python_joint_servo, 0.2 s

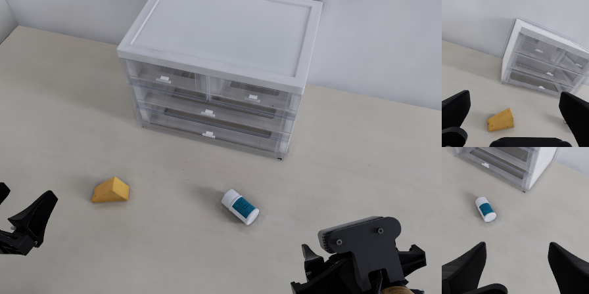R joints 14 52 -30 11 26 -20, 238 -180 193, 65 34 -68, 52 -85 7, 68. L joints -6 -1 0 -11 17 -7, 181 276 197, 98 -9 -18, -3 -95 32, 98. Camera 33 -78 692, 53 16 -83, 28 -96 0
right.servo_j([0.247, 0.902, -0.517, 0.195, 0.452, -0.343])
right.gripper.move(0.068)
left.servo_j([-0.105, -0.020, -0.001, -0.200, 0.294, -0.120])
left.gripper.move(0.098)

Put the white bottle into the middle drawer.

right.servo_j([0.279, 1.088, -0.632, 0.246, 0.477, -0.468])
right.gripper.move(0.066)
